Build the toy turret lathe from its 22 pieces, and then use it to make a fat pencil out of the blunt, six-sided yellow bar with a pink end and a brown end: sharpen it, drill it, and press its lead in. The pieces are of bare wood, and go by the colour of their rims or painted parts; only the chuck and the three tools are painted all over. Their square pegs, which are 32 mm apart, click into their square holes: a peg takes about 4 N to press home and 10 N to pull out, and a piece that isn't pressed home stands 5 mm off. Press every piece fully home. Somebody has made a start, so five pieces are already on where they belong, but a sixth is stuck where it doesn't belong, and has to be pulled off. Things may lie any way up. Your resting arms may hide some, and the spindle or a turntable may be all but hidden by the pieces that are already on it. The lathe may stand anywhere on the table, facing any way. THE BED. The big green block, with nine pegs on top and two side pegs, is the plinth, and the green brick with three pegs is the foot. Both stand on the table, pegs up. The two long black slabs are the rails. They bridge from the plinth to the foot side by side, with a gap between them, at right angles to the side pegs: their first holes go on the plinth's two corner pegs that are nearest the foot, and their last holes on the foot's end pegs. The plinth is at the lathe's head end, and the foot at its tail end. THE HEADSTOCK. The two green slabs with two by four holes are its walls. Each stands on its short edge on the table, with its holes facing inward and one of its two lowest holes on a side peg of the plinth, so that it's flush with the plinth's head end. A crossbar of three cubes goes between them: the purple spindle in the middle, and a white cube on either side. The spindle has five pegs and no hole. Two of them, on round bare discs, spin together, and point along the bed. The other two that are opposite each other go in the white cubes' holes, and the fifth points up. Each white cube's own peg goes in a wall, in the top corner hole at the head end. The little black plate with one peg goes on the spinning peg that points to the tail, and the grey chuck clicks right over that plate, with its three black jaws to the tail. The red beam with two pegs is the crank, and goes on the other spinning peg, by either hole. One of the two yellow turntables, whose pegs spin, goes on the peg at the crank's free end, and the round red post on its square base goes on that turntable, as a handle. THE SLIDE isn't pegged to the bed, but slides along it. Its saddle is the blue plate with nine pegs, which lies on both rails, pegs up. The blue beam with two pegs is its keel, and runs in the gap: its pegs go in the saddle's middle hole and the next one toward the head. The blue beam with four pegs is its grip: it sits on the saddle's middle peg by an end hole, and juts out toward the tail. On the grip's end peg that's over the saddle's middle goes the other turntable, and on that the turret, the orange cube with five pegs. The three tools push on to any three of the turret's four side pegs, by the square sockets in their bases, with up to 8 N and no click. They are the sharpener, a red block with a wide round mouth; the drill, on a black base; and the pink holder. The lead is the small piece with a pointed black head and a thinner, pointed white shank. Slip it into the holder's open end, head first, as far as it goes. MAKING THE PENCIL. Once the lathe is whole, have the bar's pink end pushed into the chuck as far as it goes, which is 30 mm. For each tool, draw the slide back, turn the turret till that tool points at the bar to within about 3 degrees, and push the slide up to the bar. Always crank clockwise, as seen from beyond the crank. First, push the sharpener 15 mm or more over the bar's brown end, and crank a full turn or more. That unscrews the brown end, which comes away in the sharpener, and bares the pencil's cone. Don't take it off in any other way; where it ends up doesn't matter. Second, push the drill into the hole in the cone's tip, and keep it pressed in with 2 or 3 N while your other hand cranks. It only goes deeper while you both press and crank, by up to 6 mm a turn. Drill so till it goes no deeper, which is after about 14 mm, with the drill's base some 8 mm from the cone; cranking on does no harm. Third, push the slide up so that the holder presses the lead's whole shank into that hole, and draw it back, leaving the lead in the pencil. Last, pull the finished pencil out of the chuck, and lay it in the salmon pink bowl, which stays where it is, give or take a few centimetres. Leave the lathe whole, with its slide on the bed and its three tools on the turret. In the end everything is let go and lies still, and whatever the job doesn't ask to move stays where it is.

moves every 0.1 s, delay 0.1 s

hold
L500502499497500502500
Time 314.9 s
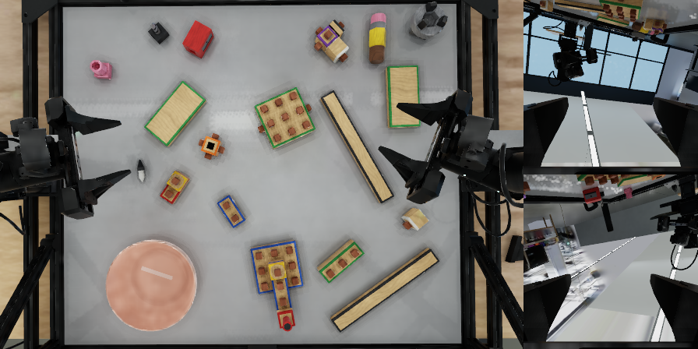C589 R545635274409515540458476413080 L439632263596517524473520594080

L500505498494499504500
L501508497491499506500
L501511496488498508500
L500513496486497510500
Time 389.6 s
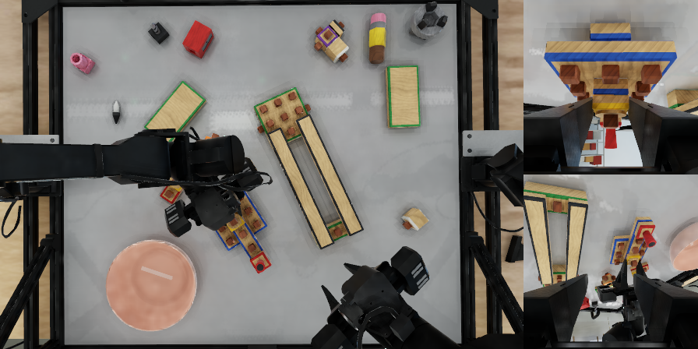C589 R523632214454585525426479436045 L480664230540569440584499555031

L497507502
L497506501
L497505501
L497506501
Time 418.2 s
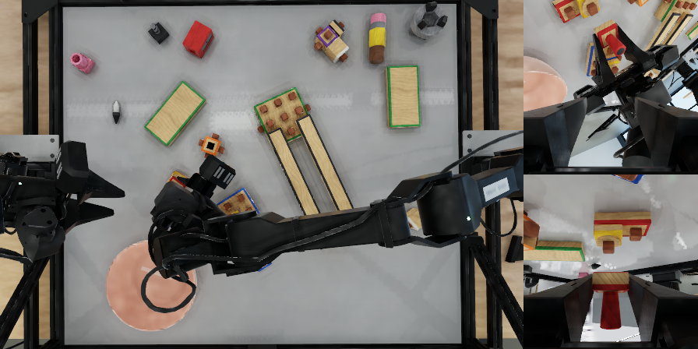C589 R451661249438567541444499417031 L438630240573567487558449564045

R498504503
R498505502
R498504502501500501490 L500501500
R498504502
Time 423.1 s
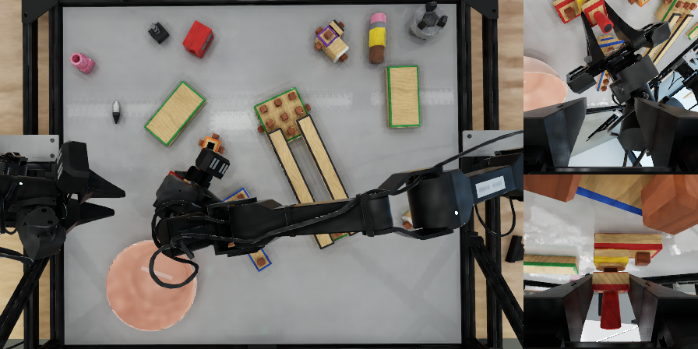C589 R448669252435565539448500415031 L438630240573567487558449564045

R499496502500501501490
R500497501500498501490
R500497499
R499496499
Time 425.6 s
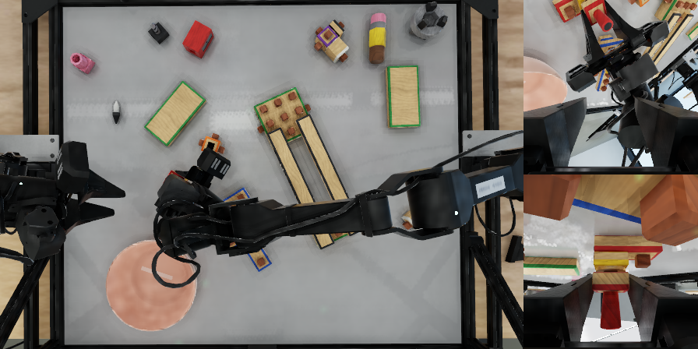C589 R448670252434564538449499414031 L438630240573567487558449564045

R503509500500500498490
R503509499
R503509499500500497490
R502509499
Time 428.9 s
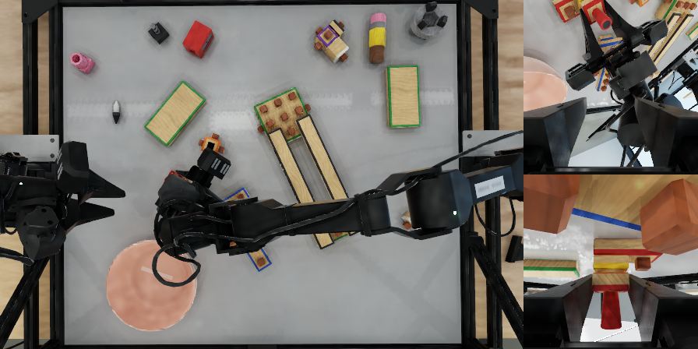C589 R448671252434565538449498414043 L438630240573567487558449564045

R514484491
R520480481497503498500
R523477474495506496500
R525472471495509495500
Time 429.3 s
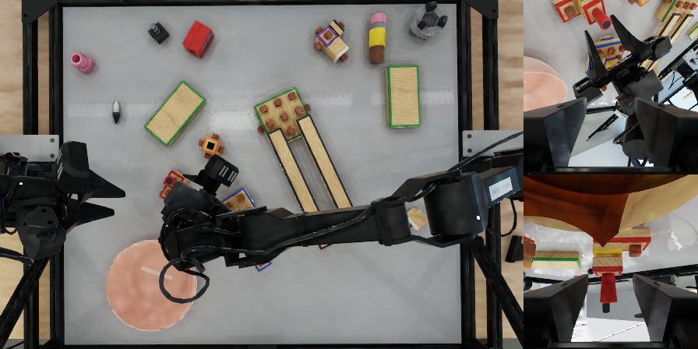C589 R456661244438568540444497417044 L438630240573567487558449564045

R525473472495511495500
R519481480496509497500
R515490489498506498500
R511497492500504498500
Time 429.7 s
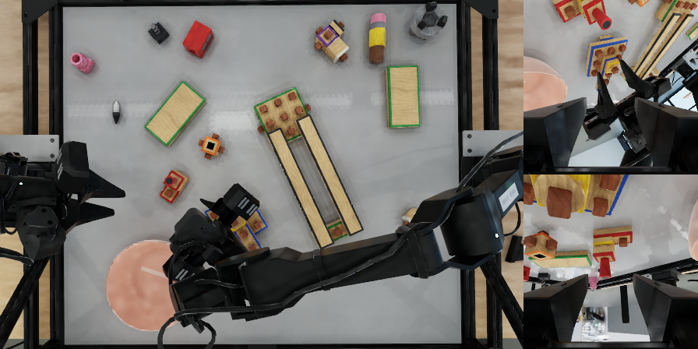C589 R463655237445571543435496424044 L438630240573567487558449564045

R511496491499505499500
R511495491499505499500
R512497491499504499500
R511496492500504499500
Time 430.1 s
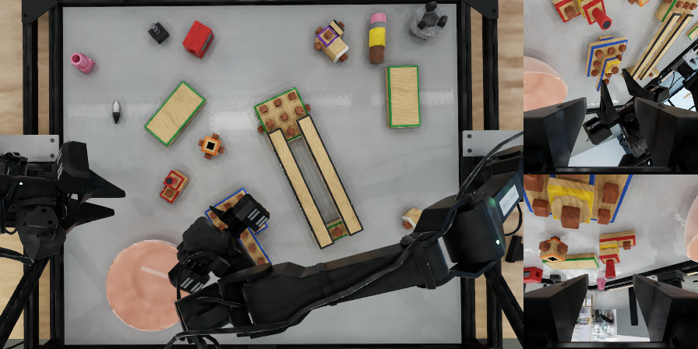C589 R468653234449573546430497428044 L438630240573567487558449564045

R511500492500504499500
R511503492500504499500
R512506492500504499500
R512506492501504499500
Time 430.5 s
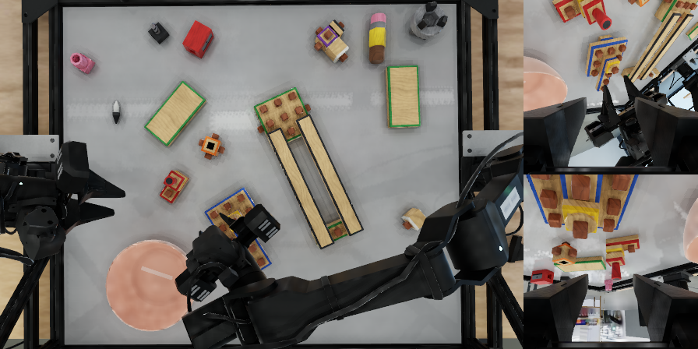C589 R472653231452573549426498432044 L438630240573567487558449564045

R512506492501504500500
R511504493500504500500
R510504494500504499500
R508503495501503499500
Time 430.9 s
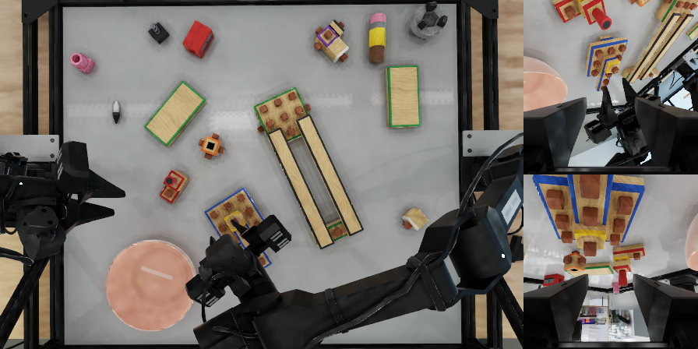C589 R477654229456573552423498437044 L438630240573567487558449564045

R506502496
R505505497500502500500
R505506498
R505507499501502500500
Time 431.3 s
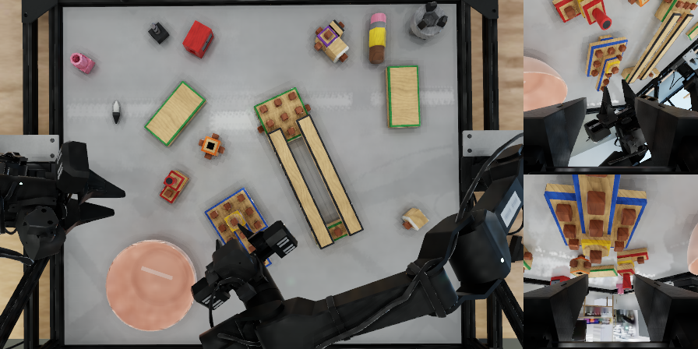C589 R479656228457573554421498439044 L438630240573567487558449564045

R505506499502502500500
R504504498
R503505499
R503505499500501500500
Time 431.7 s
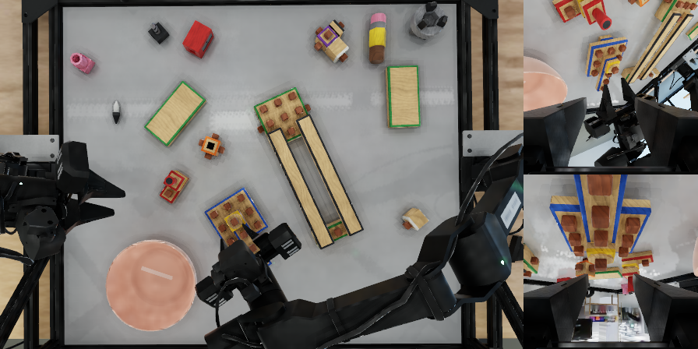C589 R481658227458572556419499441044 L438630240573567487558449564045

R503503499
R503503499501502500500
R503503499
R503504499
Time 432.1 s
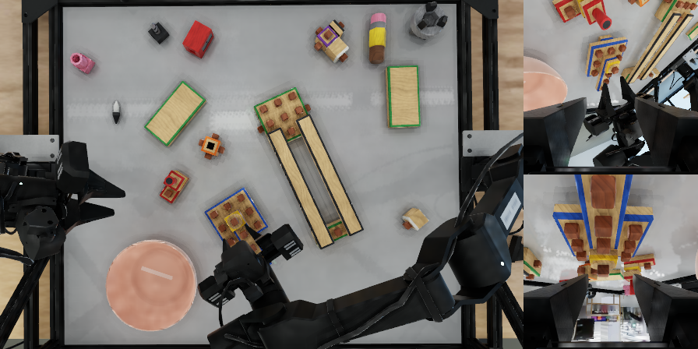C589 R482659227459571557418499443044 L438630240573567487558449564045

R503504499500501500500
R503504499
R503503498
R503504498501501500500
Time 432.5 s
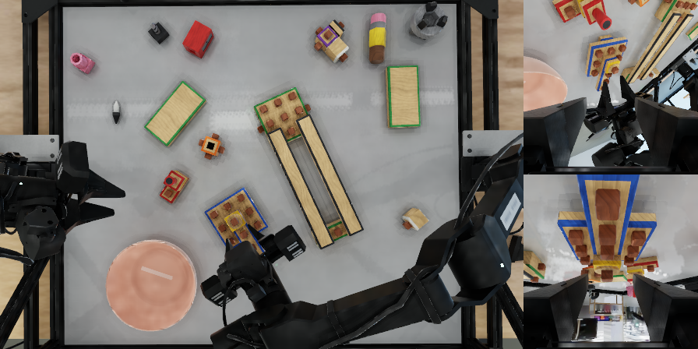C589 R483660227460571558418499443044 L438630240573567487558449564045

R503504499
R502502500
R501502500
hold
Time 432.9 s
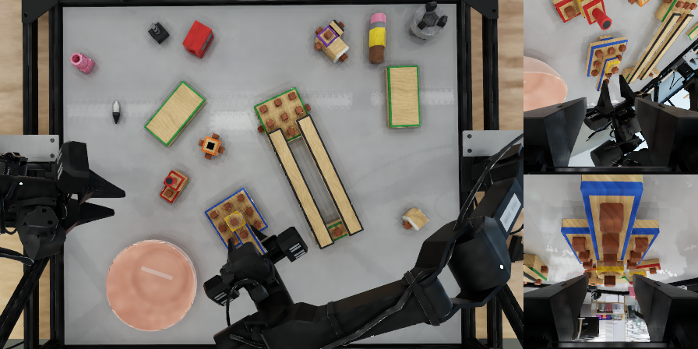C589 R484661226460571559417499444044 L438630240573567487558449564045

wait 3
R499502503
R498504504500501500500
R498505504
R498504503
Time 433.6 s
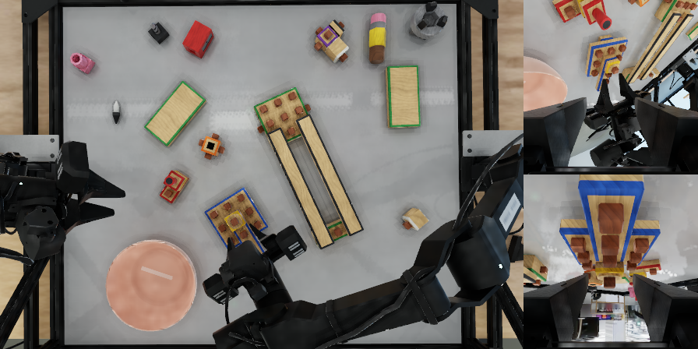C589 R483662228460570559417499445044 L438630240573567487558449564045

R498504503
R498504503
R499504503
R499503503
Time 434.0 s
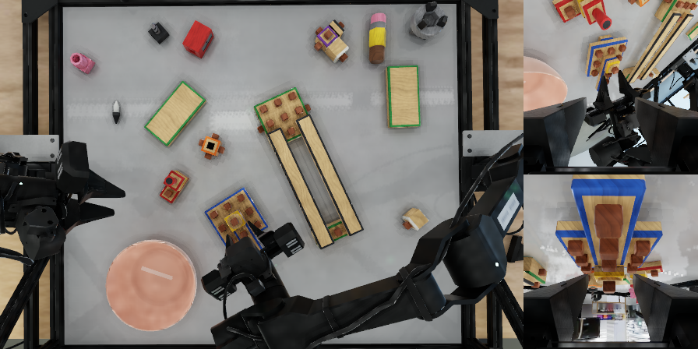C589 R483664228460570559417499445044 L438630240573567487558449564045

R499503502
R499503502
R499504503
R498504503
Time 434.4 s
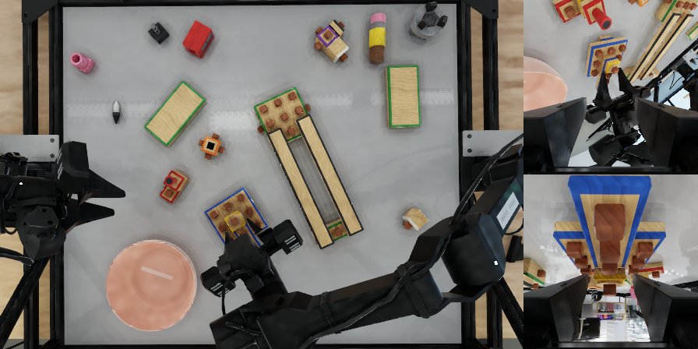C589 R482665229460570559417499445044 L438630240573567487558449564045

R498504503
R498503503
R499504503
R499503502
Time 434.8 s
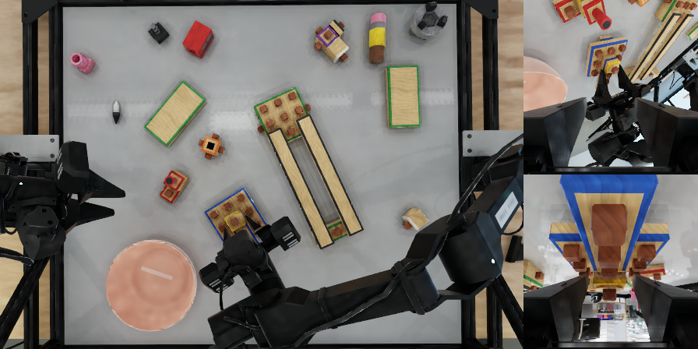C589 R481666231460570559417499445044 L438630240573567487558449564045

hold
hold
R501500500500500500460
R501500500500500500460
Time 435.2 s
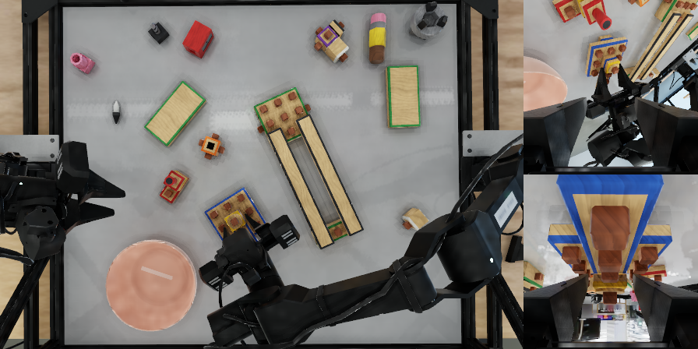C589 R481667231460570559417499445032 L438630240573567487558449564045

R500500500500500500468
R500500500500500500469
R500499500500500500469
R500500500500500500469
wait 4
R500492500
R501484500
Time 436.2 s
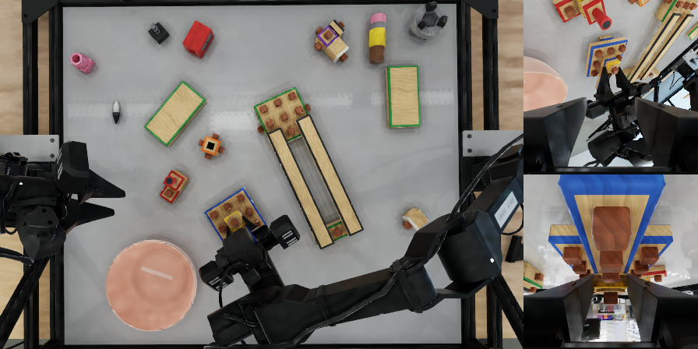C589 R481666231460571559417499445031 L438630240573567487558449564045

R506474500
R511468499500502500490
R520467498499503500490
R527467498499504500490
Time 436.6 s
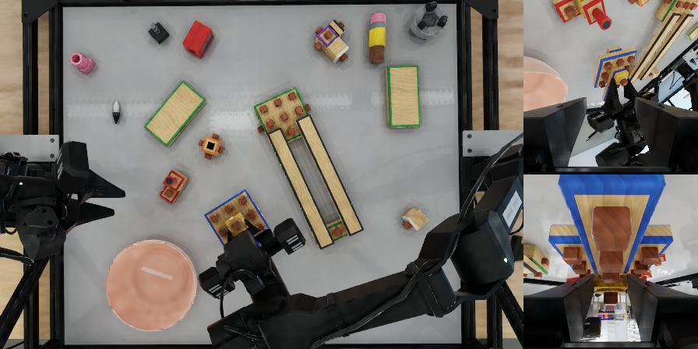C589 R487653231463571560415500447031 L438630240573567487558449564045

R518480499
R506493500
hold
hold
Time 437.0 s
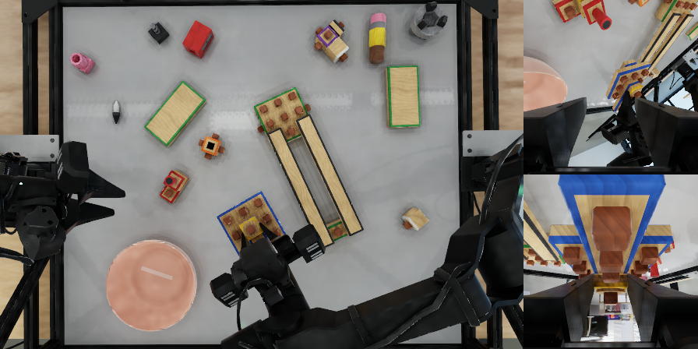C589 R490649230463571560414499449031 L438630240573567487558449564045

hold
hold
R505500500500501499490
R518501499500501498490
R534502499501502496490
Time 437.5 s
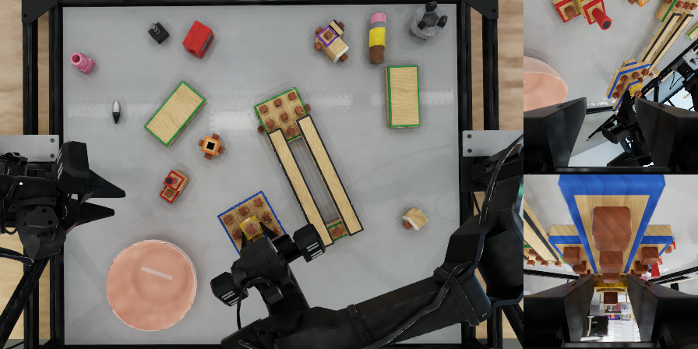C589 R493649231465571560414500449031 L438630240573567487558449564045

R548503501502503495490
R557503505503504494490
R560502509503504494490
R556503511503503494490
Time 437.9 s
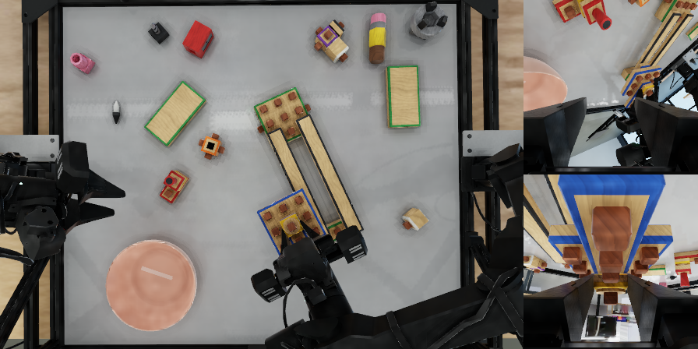C589 R514650233473571565412509454031 L438630240573567487558449564045

R546502510503502496490
R529501508502502498490
R511500504
R502499501
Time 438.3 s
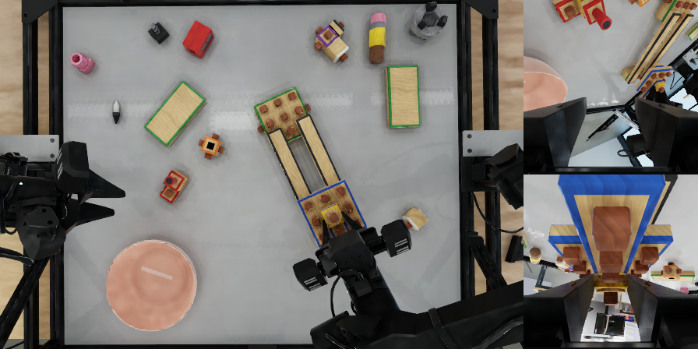C589 R527650236477570568411513456031 L438630240573567487558449564045

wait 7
R500502500
R500504500
R500505500
R500505501
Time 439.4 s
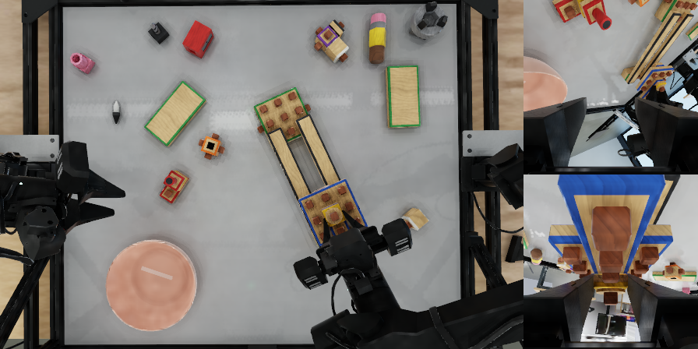C589 R527651236477570568411513456031 L438630240573567487558449564045

R501505500
R501505500
R500505500
R500506501
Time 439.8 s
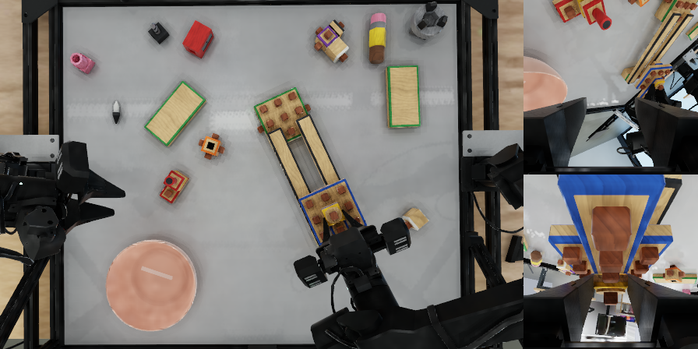C589 R527652236477570568411513456031 L438630240573567487558449564045

R500504501
R500504500
R500504500
R500505500
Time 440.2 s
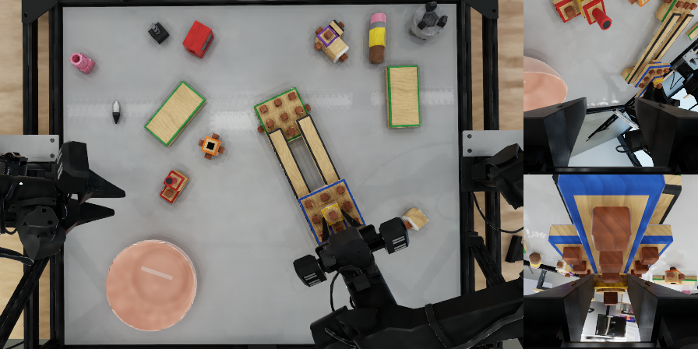C589 R527654236477570567411512456031 L438630240573567487558449564045

R500504500
R499503500
R498501499
R497501499
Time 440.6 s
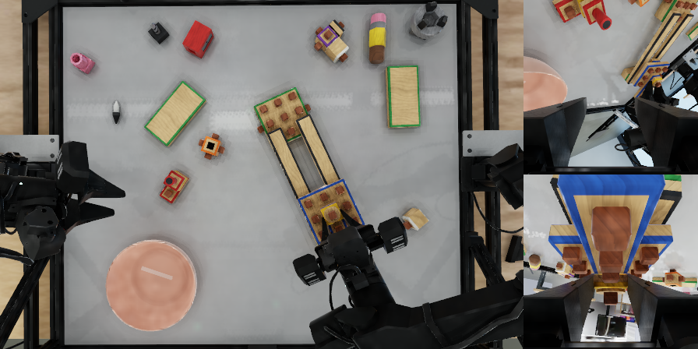C589 R527655236477570568411513456031 L438630240573567487558449564045

R496500499
R499501500500500501490
R501501500499500503490
R503502501498500505490
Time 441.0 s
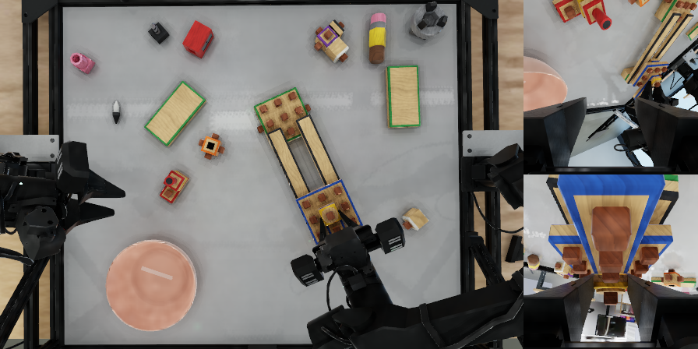C589 R526655236476570567411511456031 L438630240573567487558449564045

R503502502497500506490
R502502502498500504490
R502503501499500503490
R502503501499500504490
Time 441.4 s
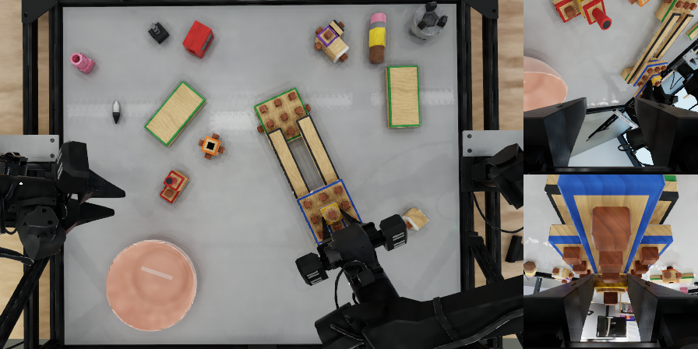C589 R527656237471570565410504456031 L438630240573567487558449564045

R501503501499500503490
R501503500499500502490
R501504500
R501505501499500502490
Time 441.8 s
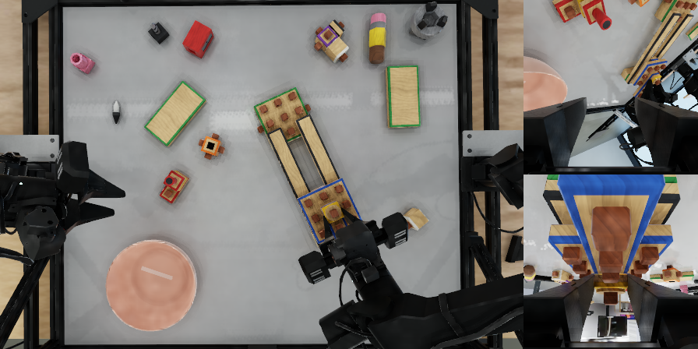C589 R527657237469570564410501456031 L438630240573567487558449564045

R501503501
R500503501
R500504500
R500504500
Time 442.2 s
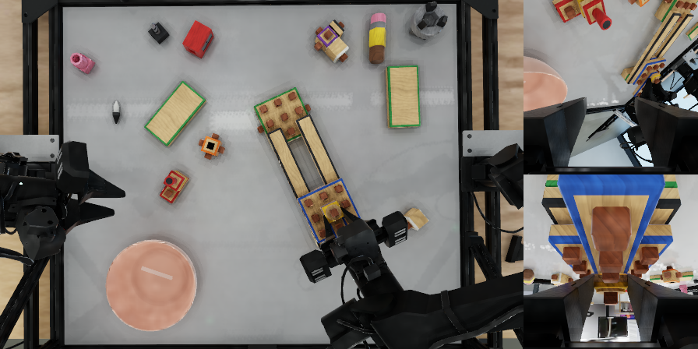C589 R528658237468570563410499456031 L438630240573567487558449564045

R501502501
hold
hold
hold
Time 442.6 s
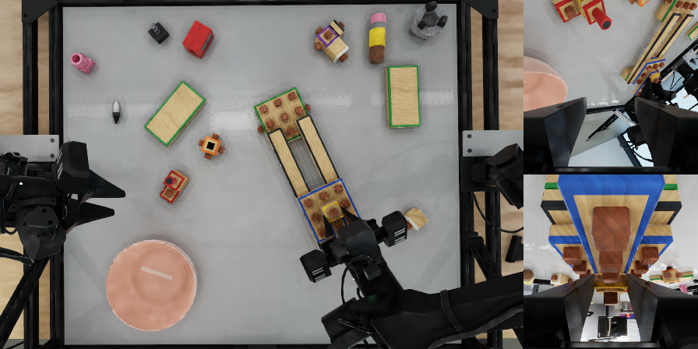C589 R528659237467570563410499455031 L438630240573567487558449564045

hold
R499500500500500500515
R499498500500500501515
R501496497500500501513 L501495504502499501500
R502493494 L502491508503498502500
R503492492 L502489510503497502500
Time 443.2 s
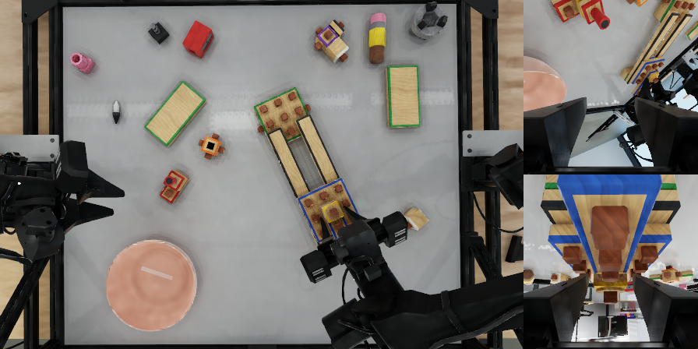C589 R528658236467570563410498455044 L438628241573567489557448563045

R502493494 L502491508503498502500
R501493495 L501491508503498502500
R499492496 L501489509503498502500
R498492496499500500500 L502489510503498502500
